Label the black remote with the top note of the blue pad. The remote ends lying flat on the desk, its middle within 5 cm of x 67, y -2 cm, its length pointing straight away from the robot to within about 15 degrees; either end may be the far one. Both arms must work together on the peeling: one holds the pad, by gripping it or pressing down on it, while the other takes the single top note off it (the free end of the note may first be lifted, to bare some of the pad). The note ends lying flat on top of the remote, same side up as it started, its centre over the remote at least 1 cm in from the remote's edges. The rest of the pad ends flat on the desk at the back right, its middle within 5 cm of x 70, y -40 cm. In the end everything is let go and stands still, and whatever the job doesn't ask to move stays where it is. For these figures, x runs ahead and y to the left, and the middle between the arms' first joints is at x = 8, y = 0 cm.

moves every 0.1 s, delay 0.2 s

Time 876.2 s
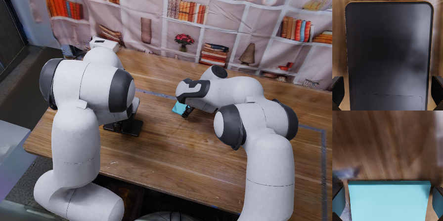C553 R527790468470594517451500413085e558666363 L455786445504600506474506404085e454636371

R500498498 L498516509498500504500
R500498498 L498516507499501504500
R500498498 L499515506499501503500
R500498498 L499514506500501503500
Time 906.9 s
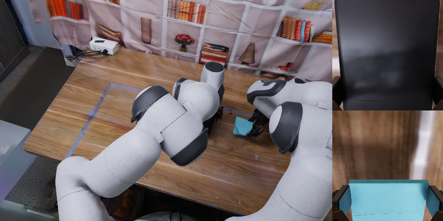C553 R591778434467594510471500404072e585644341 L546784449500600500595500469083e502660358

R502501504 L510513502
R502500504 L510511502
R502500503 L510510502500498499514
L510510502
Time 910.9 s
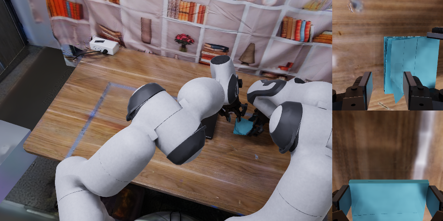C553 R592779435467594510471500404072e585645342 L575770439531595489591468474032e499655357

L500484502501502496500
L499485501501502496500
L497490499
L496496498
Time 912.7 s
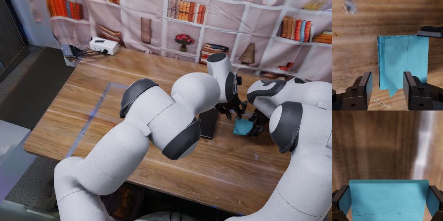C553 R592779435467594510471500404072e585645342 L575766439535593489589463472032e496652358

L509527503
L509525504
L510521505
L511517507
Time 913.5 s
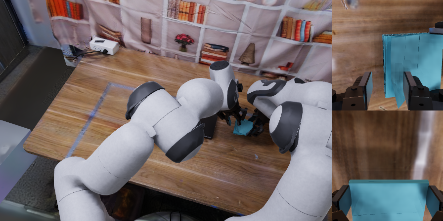C553 R592779435467594510471500404072e585645342 L576774437532594490590467471032e499656359

L512514507499498497500
L511511507499498497500
L510509508498497497500
L509508507498497497500
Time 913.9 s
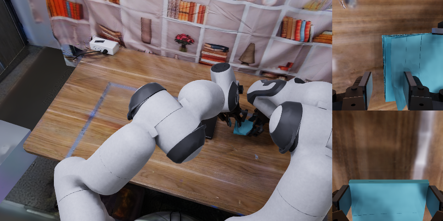C553 R592779435467594510471500404072e585645342 L576776437531594490590467470032e500657359

L509507507498497496500
L509507507498497497500
L507507506499498497468
L505506505499499498468
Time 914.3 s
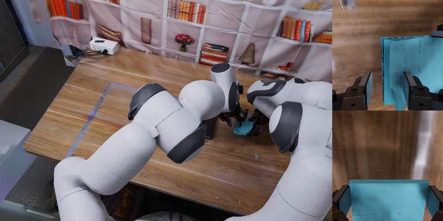C553 R592779435467594509471500404072e585645342 L577777438532594490590466472032e500658359

L503503502500500499470
L502500500500501499485
L501498499500501500491
L500497499500501500491
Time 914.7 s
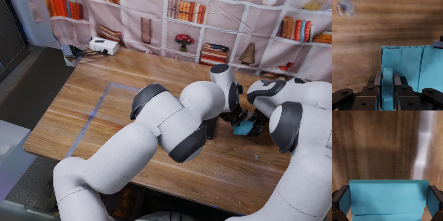C553 R592779435467594509471500404072e585645342 L579779439534593490590464474009e501661361

L499497499500501500491
L498498499
L498498499
L498498499
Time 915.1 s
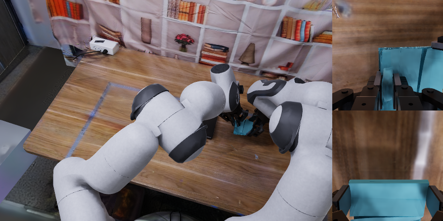C553 R592779435467594510471500404072e585645342 L579779439534593490589464473009e501661361

L498498499
L498498499
L498498499
L498498499
L498498499
L498498499
L499498499
L499498499
L499498499
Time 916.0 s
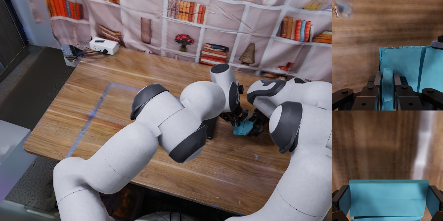C553 R592779435467594510471500404072e585645342 L579779439534593489589464473009e501661361

L499498499
L499499499
hold
L498500499
L498501499
L498501499
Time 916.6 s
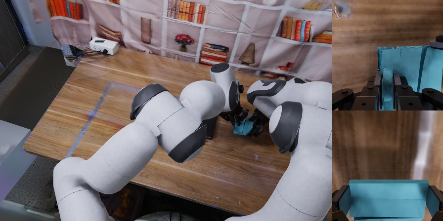C553 R592779435467594510471500404072e585645342 L579778439535593489589464473009e501661361

L498501499
hold
hold
hold
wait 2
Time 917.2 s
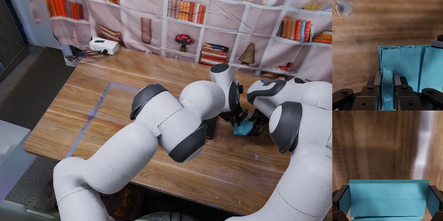C553 R592779435467594510471500404072e585645342 L579778439534593489589464473009e501660361

L501492499
L502486499
L501479499
L499474499
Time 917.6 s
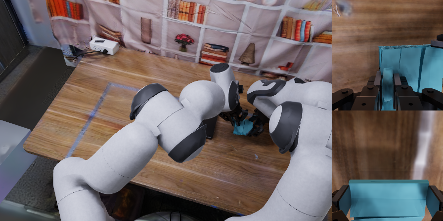C553 R592779435467594509471500404072e585645342 L579778439535593489589464473009e501660361

L491473500
L485474502500499503491
R515501498 L477479504501498508491
R530501496 L472482504502497512491
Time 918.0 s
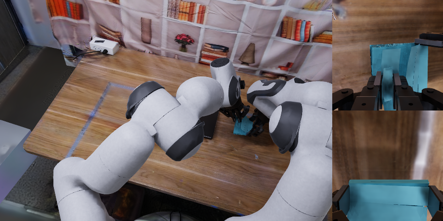C553 R592779435467594509471500404072e585645342 L579770440535593489588463471009e499656360

R543501494 L472485504503497515491
R538500496 L482490501502497511491
R541500498 L482494501503498511491
R542500501 L479496502503498512491
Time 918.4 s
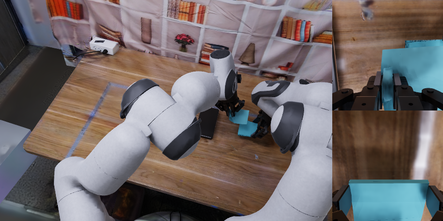C553 R598779432468594509470499405072e586645341 L571764443526596492592473470009e496652358

R547502501 L475497504503498514491
R537503503 L481497503503497511491
R540506504 L481499504503497511491
R542507504 L478503504503497511491
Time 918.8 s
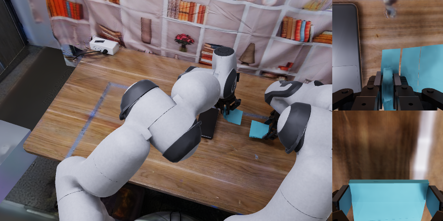C553 R610778430468594509469499405072e590645340 L564763444515599495594484469009e496651356

R548508503501498501490 L474506505503498512491
R539507504 L481505504503498509491
R541507504501498502490 L483507504502498507491
R543507503501497502490 L484509504502498505491
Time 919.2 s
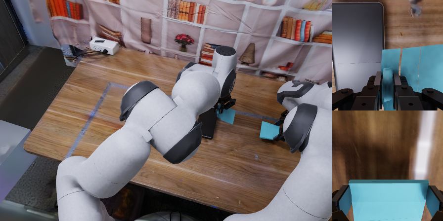C553 R621778428469594510469499405072e594647340 L557763446506600498595494469009e496651355

R548507503501497501490 L482511505502498505491
R540507504 L487509505502498504491
R540512504 L486512507502498503491
R540517504 L484516509503499502491
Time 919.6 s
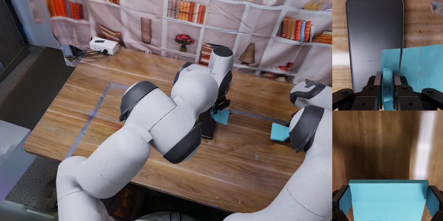C553 R632778426468594509469499405072e598650340 L551765447502600498595498470009e496651355

R534522505 L482521511503499501491
R528526505 L481525512
R518524506 L483528512
R511521507 L488530511
